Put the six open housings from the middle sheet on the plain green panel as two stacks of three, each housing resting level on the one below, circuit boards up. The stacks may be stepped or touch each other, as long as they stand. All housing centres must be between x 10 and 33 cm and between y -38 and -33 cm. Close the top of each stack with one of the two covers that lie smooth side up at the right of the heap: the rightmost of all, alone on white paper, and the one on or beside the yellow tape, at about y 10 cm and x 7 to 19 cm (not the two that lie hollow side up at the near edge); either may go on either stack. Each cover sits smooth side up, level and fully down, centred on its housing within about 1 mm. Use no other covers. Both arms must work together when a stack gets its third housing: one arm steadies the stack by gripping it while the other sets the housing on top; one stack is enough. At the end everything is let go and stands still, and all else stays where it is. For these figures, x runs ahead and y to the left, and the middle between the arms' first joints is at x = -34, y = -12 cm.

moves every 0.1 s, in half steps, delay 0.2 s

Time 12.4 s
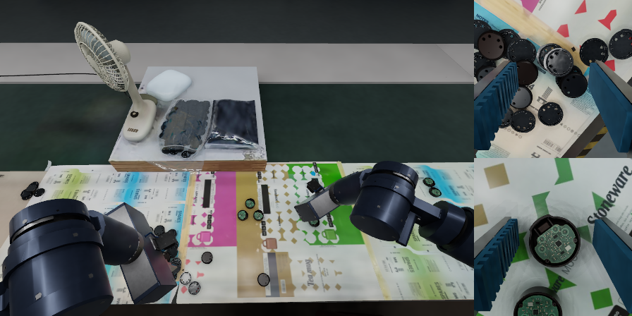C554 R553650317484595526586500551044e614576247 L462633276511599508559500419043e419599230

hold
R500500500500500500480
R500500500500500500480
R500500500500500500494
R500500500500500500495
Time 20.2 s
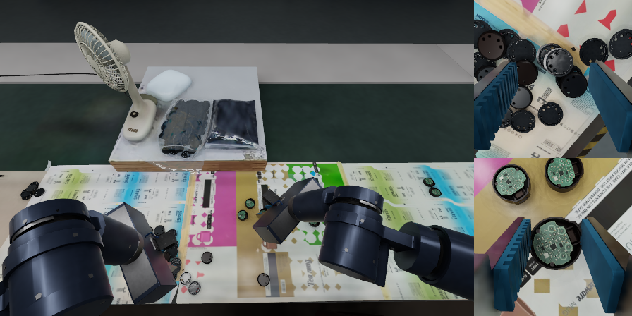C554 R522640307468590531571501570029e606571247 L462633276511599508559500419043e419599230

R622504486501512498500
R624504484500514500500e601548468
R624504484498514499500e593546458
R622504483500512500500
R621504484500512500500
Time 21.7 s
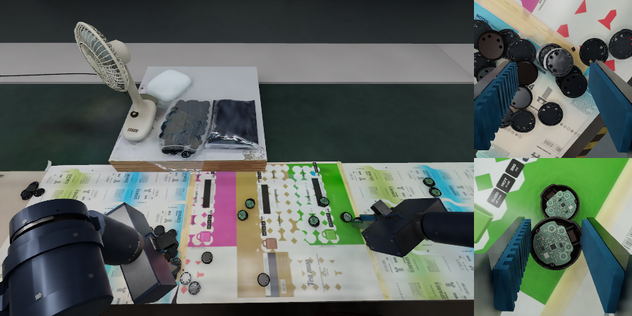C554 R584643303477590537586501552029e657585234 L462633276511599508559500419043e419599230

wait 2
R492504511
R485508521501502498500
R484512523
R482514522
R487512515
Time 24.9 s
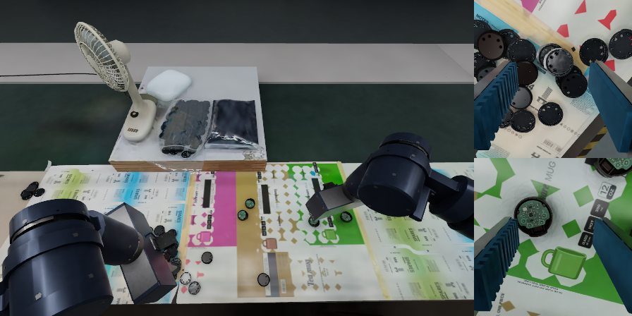C554 R561642305499600504596500529044e610567251 L462633276511599508559500419043e419599230

R498514499
hold
hold
hold
hold
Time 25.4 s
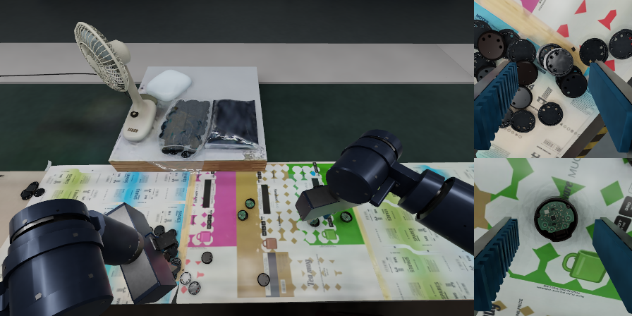C554 R557645304500600500596500527044e596563248 L462633276511599508559500419043e419599230

R500510503
R499522504
R498522503
R497520500
R498516499
R498510499
R497504500
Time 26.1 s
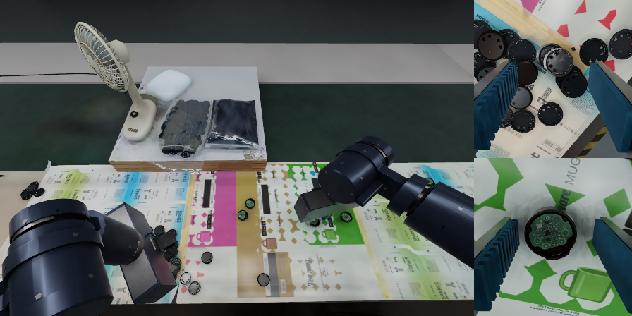C554 R558650305500600500596500527044e591562246 L462633276511599508559500419043e419599230

hold
hold
hold
hold
R500500500500500500480
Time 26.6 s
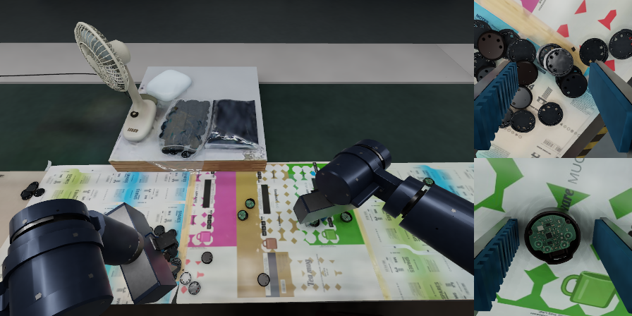C554 R557651305500600500596500527044e589562244 L462633276511599508559500419043e419599230

R502500501500500500480
R502500501500500500495
R500500500500500500495
R500500500500500500495
R500500500500500500505
hold
R500486500
R500472500
R514456498
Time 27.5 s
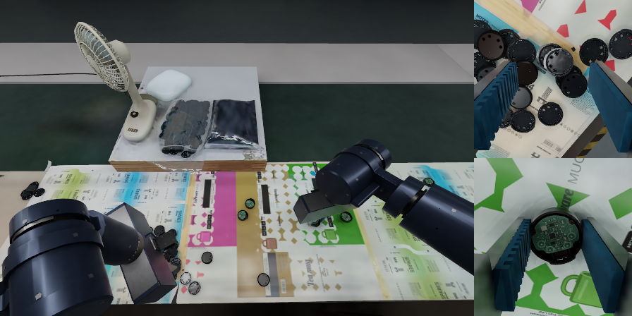C554 R557651305500600500596500527029e591562245 L462633276511599508559500419043e419599230

R532444496
R571464489498504499500
R597484480498508499500
R593496479e595554491
R581502486500504500500e569550482
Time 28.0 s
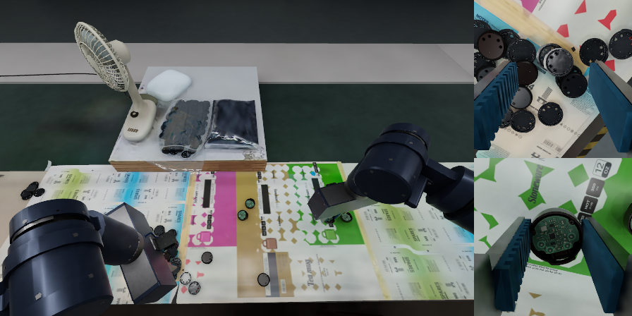C554 R566640303500600500597500526029e610566251 L462633276511599508559500419043e419599230

R551508494
R527510504
R508510510
R499510512
R498508510
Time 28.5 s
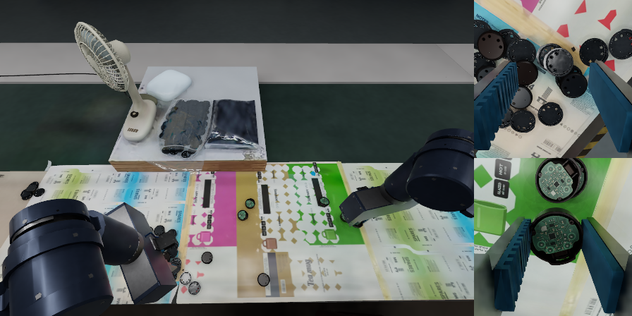C554 R581641301500600500597500523029e624575249 L462633276511599508559500419043e419599230

R497506508e483506496
R498502503e488508496
hold
hold
hold
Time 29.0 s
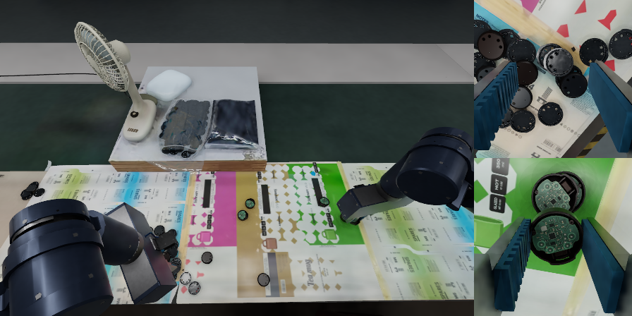C554 R581642304500600500597500523029e621574249 L462633276511599508559500419043e419599230

R499508512
R496516524
R495516521
R496514512
R498514506
R499510502
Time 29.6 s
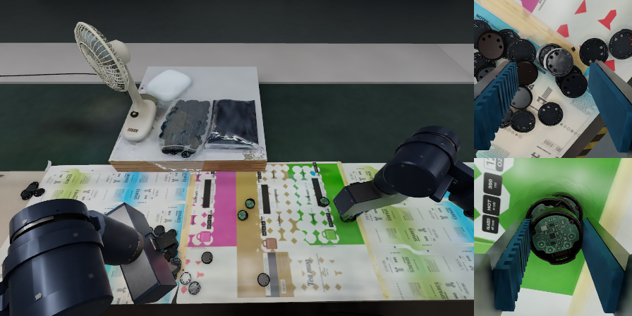C554 R581646307500600500597500523029e618573250 L462633276511599508559500419043e419599230

R500504500
hold
hold
hold
R500500500500500500514
R500500500500500500513
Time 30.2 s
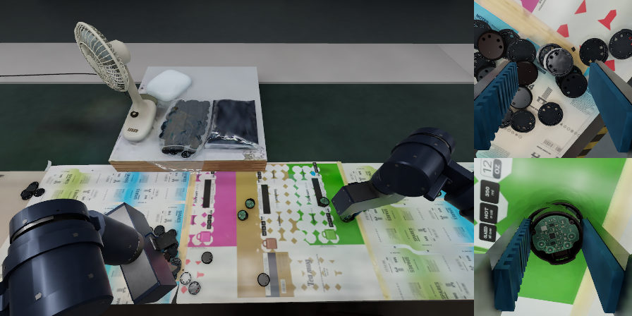C554 R581647308500600500597500523029e617573250 L462633276511599508559500419043e419599230

hold
hold
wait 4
R500484500
R498466499
R469466481
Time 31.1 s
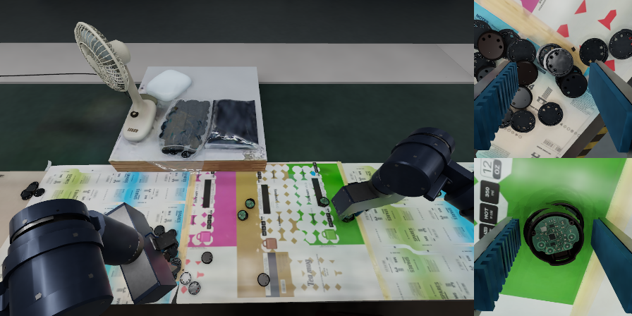C554 R581647308500600500597500523042e617573250 L462633276511599508559500419043e419599230

R439472462
R413484446500502500500
R398498436
R393502433
R392502431500500500500e427516468
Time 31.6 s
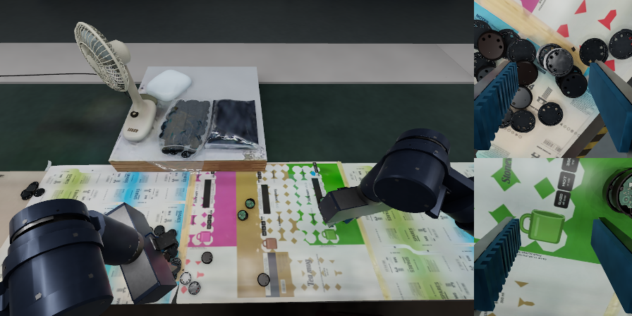C554 R566640298500600500598500521042e611573248 L462633276511599508559500419043e419599230

R392502431e420510464
R390500430502502501500
R390500430
R392502431
R413506444500500500500
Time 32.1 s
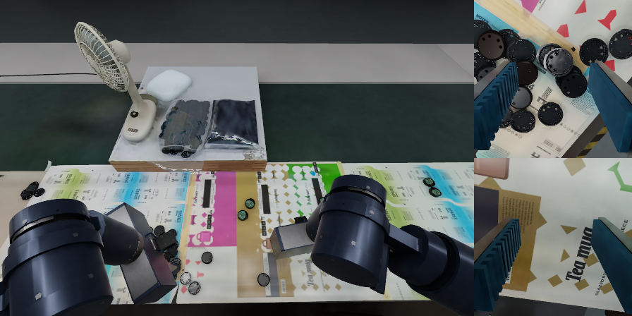C554 R536640280500600500598500519042e592574240 L462633276511599508559500419043e419599230

R433510456
R464520478
R487526494
R498516499
hold
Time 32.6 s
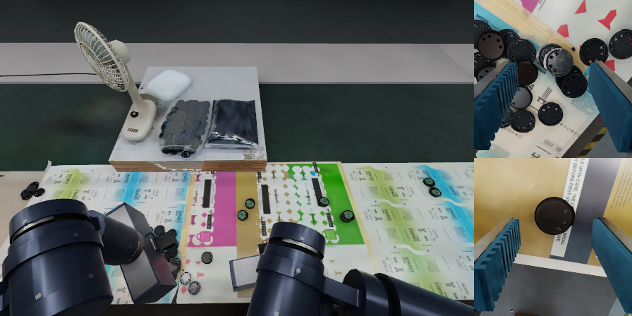C554 R519644268500600500598500519042e579569234 L462633276511599508559500419043e419599230

hold
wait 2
R497510498
R498520496498502499500
R498522496
R497520500
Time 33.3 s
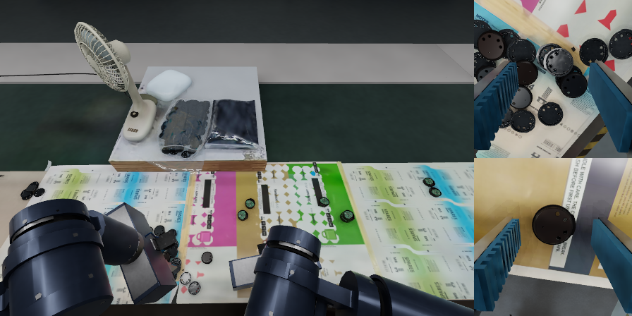C554 R519647268500600500598500519042e578569234 L462633276511599508559500419043e419599230

R500514500
R500510500e502510497
R502506501e502510497
Re504510498
hold
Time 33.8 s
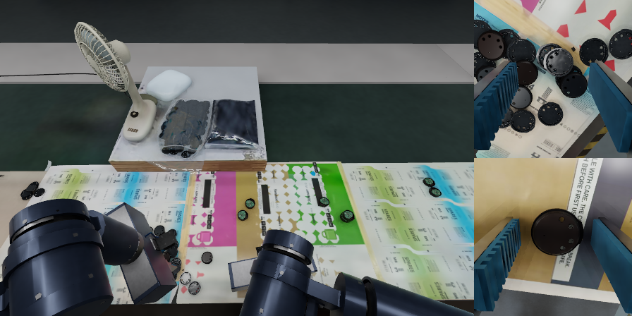C554 R518651268500600500598500518042e577567233 L462633276511599508559500419043e419599230

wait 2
R500502500
hold
R500502500
R500504500
hold
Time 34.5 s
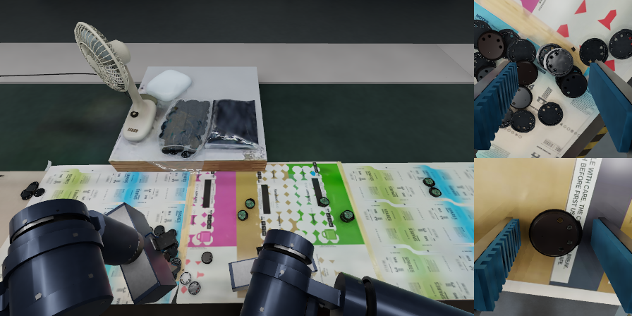C554 R519651268501600500598500518042e577568233 L462633276511599508559500419043e419599230

hold
hold
R500498500
R500496500
hold
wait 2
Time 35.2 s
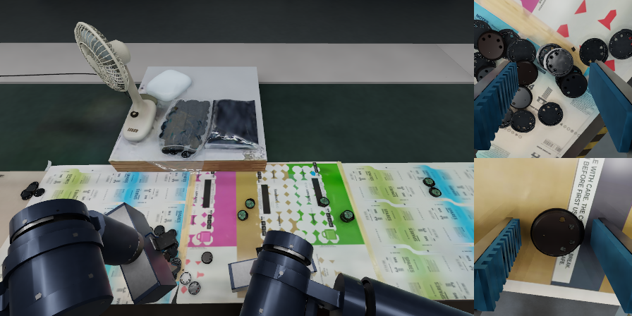C554 R518652268500600500598500519041e577568233 L462633276511599508559500419043e419599230

R500500500500500500482
R500500500500500500482
R500500500500500500495
hold
hold
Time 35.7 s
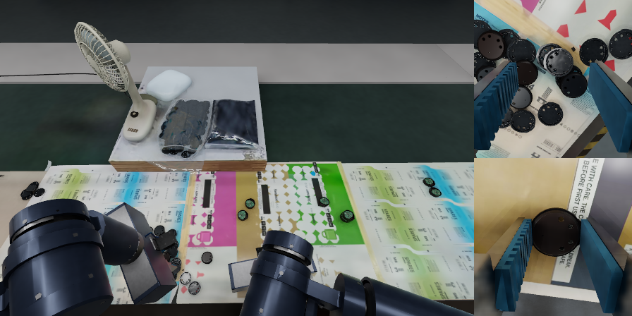C554 R518652268500600500598500519028e578567234 L462633276511599508559500419043e419599230

R500500500500500500506
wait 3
R500484500
R500466500
R518450510
R533440519
R568460535
R595480549
R609490557
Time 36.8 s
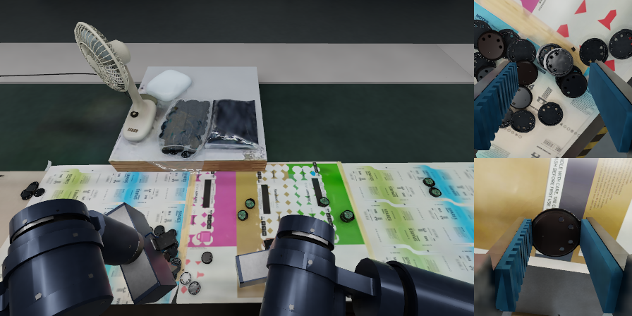C554 R524641270500600499598500519028e585566240 L462633276511599508559500419043e419599230

R610492555e587532522
R612494556e582534511
R611496554
R611494554
R610494555
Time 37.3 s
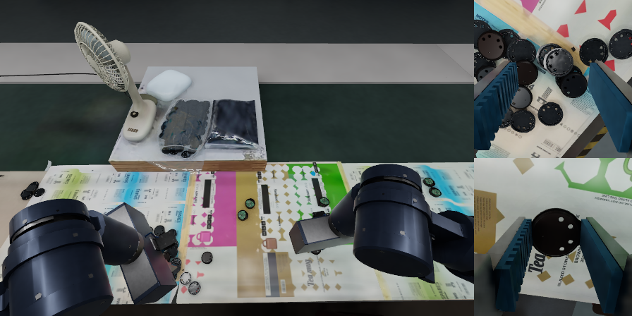C554 R552637285500600499598500519028e608572248 L462633276511599508559500419043e419599230

R599494550e556512500
R588494545e542514495
R557502533
R533506526
R512508521
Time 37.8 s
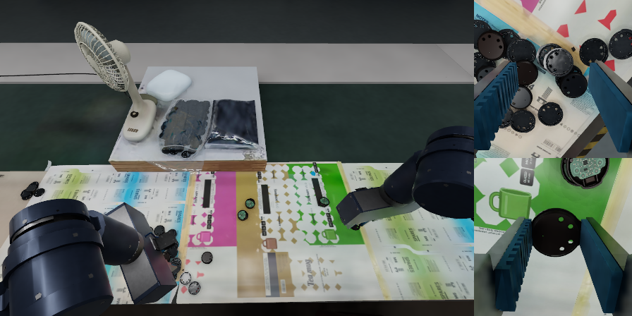C554 R579636298500600500598500519028e623573250 L462633276511599508559500419043e419599230

R499510519
R498510513e485510494
R497506508e486514492
R498504503
hold
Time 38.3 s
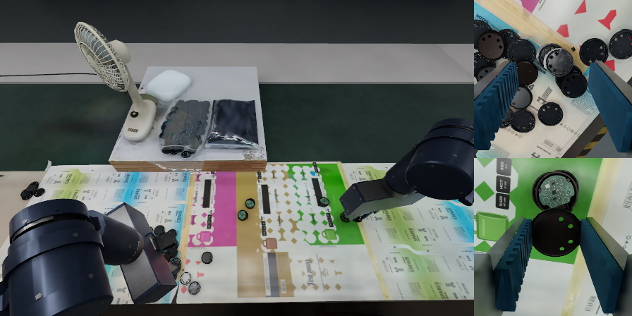C554 R581638304500600500598500518028e622573250 L462633276511599508559500419043e419599230

hold
hold
R500500510502498501500
R498502520
R499506519
R497508518
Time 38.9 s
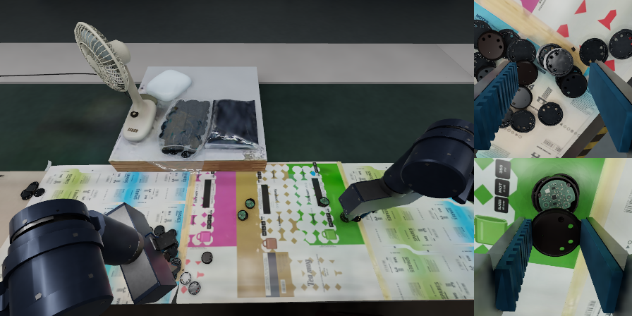C554 R581639305500600500598500519028e621573250 L462633276511599508559500419043e419599230

R499514509
R499516502
R499514502
R500516500
R500512500
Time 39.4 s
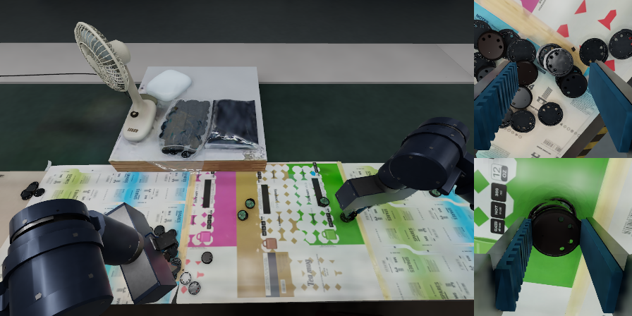C554 R581642308500600500598500519028e618571250 L462633276511599508559500419043e419599230

R500510500
R500506500e495512494
R500504500e495512494
hold
hold
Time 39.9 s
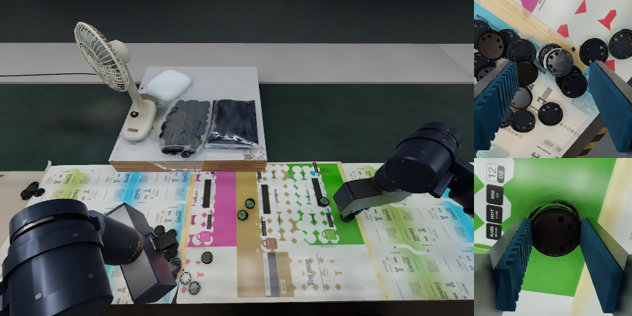C554 R581644308500600500598500519028e617573250 L462633276511599508559500419043e419599230

hold
hold
hold
hold
R500502500
R500504500
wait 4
R500502500500500500516
R500502500500500500516
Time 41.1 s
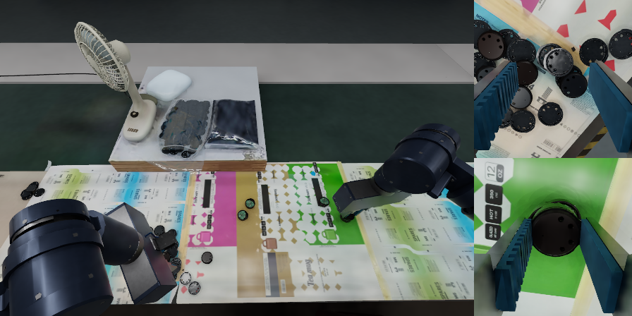C554 R581645308500600500598500519028e617573249 L462633276511599508559500419043e419599230

hold
hold
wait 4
R498484499
R496468499
R457474502512498504500
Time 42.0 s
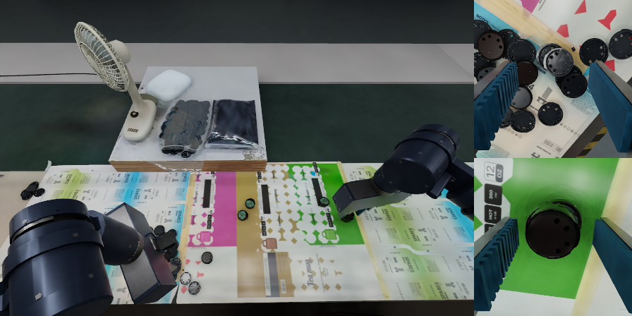C554 R581645308500600500598500519044e617574249 L462633276511599508559500419043e419599230

R420482503523498506500
R395494500527496507500
R380500501531494507500
R375502500531494507500
R375500500531496507500e438526464
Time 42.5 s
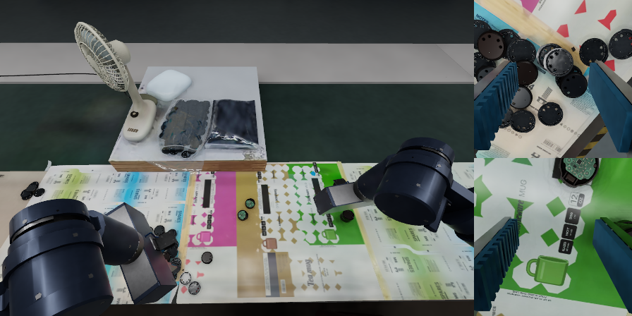C554 R562640309495598518598501521044e612577246 L462633276511599508559500419043e419599230

R372500501531496507500e433520460
R372500501531494507500
R375498500531494507500
R374500499531496507500
R395502500527496507500
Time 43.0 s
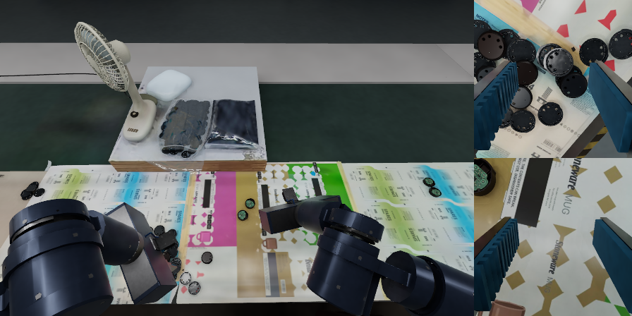C554 R528640310487588546597501525044e596582237 L462633276511599508559500419043e419599230

R416504498523494506500
R454512499512498504500e472488488
R481518499e486486500
R494510501
hold
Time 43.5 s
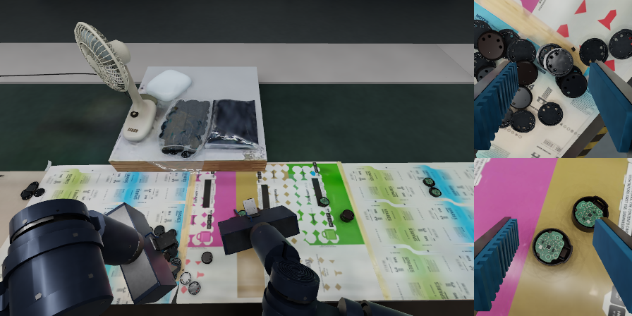C554 R506642309482577562596501527044e583580230 L462633276511599508559500419043e419599230

hold
hold
R494508501
R492516501501500498500
R493518500
R496520499
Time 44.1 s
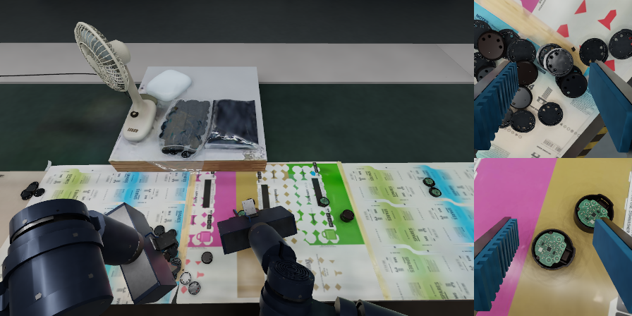C554 R506644310482576562596500527044e581579229 L462633276511599508559500419043e419599230

R500516500
R498512499e501492508
R500506500e503492510
hold
hold
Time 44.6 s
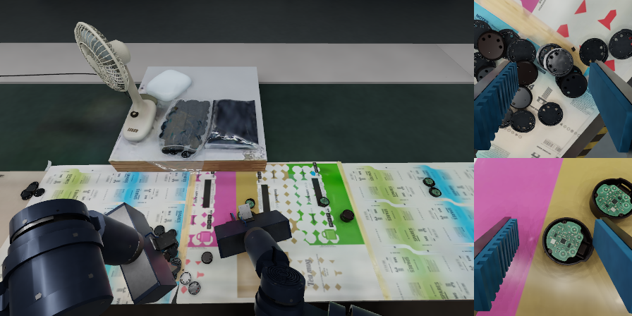C554 R504648309482576562596501527044e578577227 L462633276511599508559500419043e419599230

hold
hold
R500500500500500500480
R500500500500500500480
R500500500500500500494
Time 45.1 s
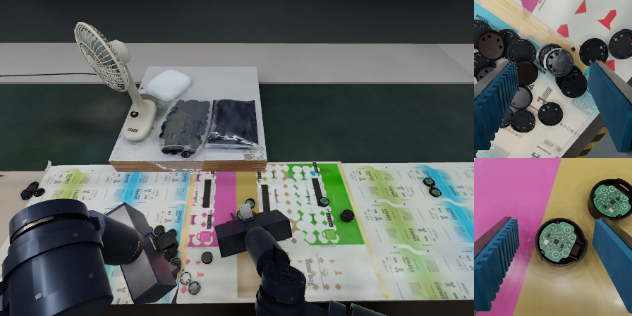C554 R504648310482577562596501527037e578577228 L462633276511599508559500419043e419599230

R500500500500500500495
R498500499500500500495
R500500500500500500495
R500500500500500500505
hold
R498480499
R500462500
R531456495500498500500
R561458489500496500500
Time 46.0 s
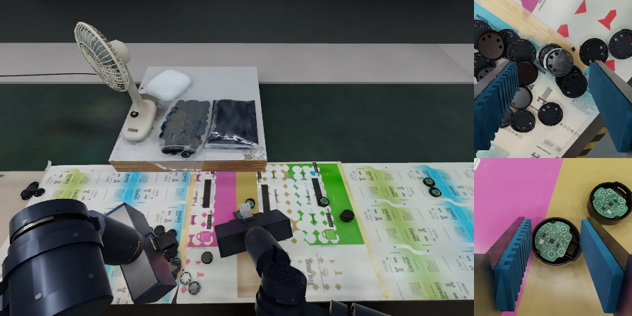C554 R504645309482577562596501527029e582578229 L462633276511599508559500419043e419599230

R601480488500496500500
R623498481500494500500
R634506479498494499500
R637506482500494497500
R633506478501492498514
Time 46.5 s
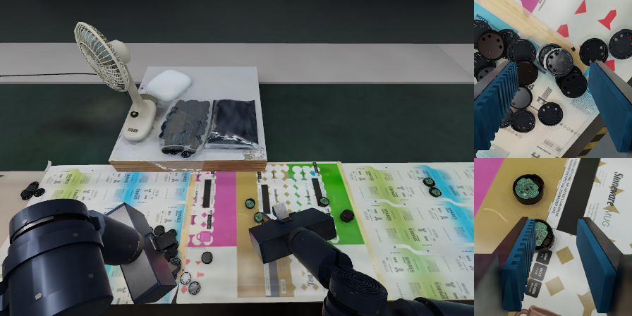C554 R526638305478576561594501533024e608586238 L462633276511599508559500419043e419599230

R500500500500500500500
R500500500500500500488
R522492489502494501486
R524506500
hold
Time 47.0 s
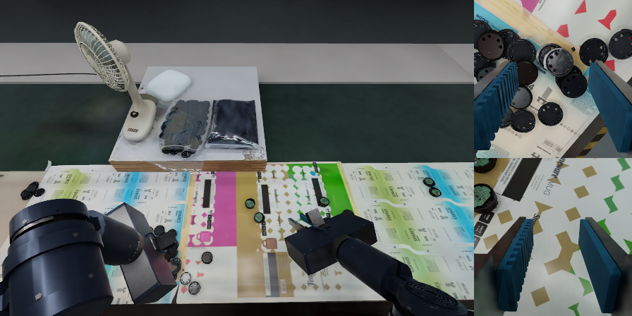C554 R542638302476576560593500537026e626591237 L462633276511599508559500419043e419599230

hold
hold
R483504503497496498519
R468506507491492496519
R432510513481482492500
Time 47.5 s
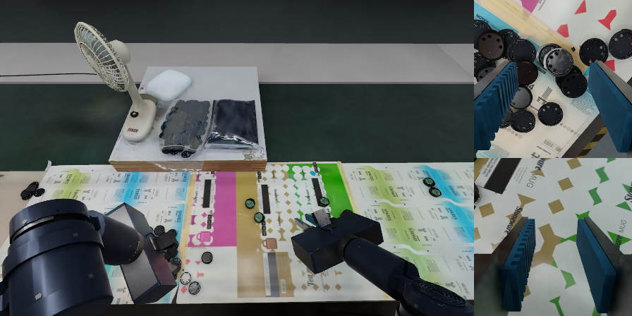C554 R544638302476577560593500537032e627590237 L462633276511599508559500419043e419599230

R404516518475476487500
R404512516476478488500
R418510516480480491500
R438508508485486494500e406460491
R459502503490494498500e428474484
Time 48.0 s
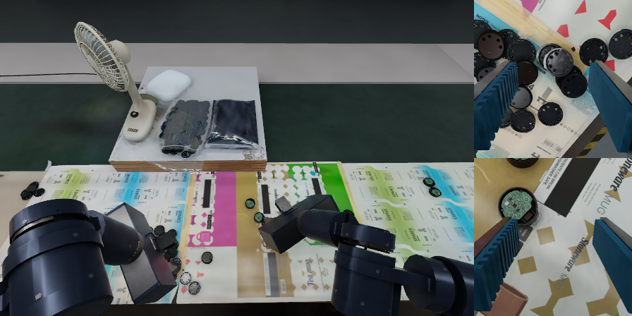C554 R525643306476589540584499554044e607578244 L462633276511599508559500419043e419599230

R480502498
R491498499
hold
hold
hold
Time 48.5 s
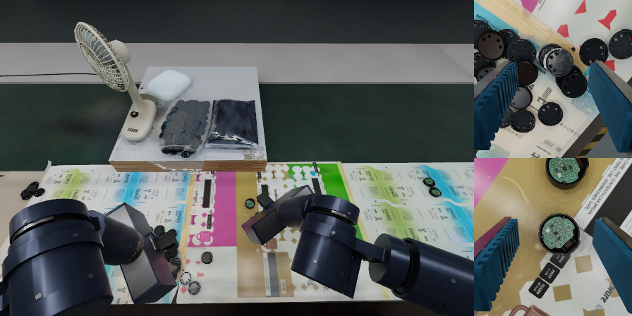C554 R517644307476591533581500559044e593572242 L462633276511599508559500419043e419599230

hold
R498510506
R496518512501498498500
R497520508
R497522500
R500516500
R500512500
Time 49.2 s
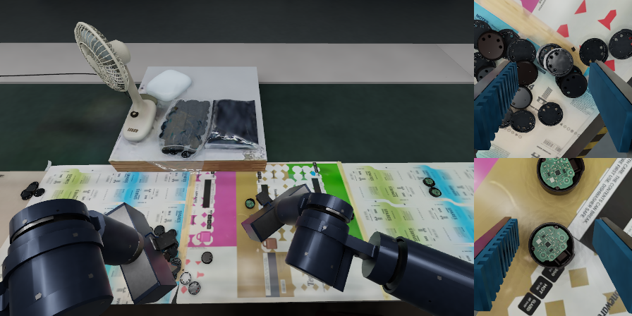C554 R517647309476591533581499559044e590571241 L462633276511599508559500419043e419599230

R500506500
hold
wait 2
R500502497
R498502496
hold
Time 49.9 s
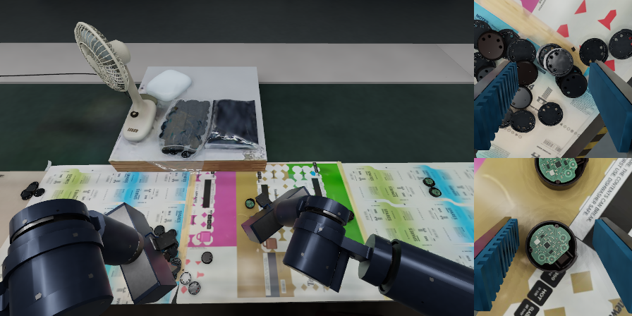C554 R517649309476591533581500559044e589572240 L462633276511599508559500419043e419599230

R500502497
R501502498
R500504500
hold
R500502500
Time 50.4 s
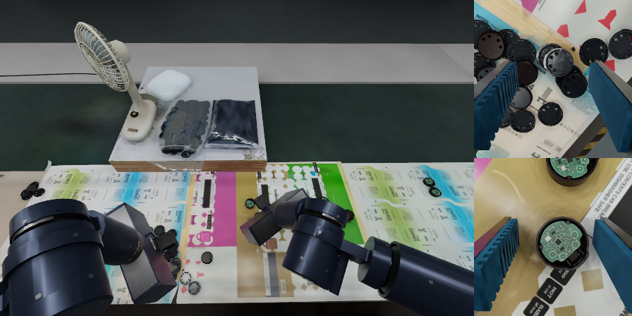C554 R516650308476591533581500559044e589572240 L462633276511599508559500419043e419599230

R500502500e505494506
Re505494506
hold
hold
hold
